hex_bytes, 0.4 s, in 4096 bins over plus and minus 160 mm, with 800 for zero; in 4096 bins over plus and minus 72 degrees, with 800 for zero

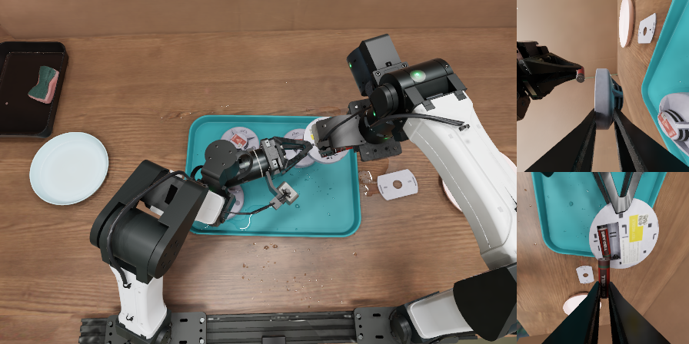R 187 616 273, 4 99 16, -17 -15 97, 12. L 89 669 284, 94 1 33, -5 99 12, 23. Camera 809, -1 94 33, 100 1 0

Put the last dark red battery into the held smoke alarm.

92085F8938027FB79CFFF800800800800800800FFF
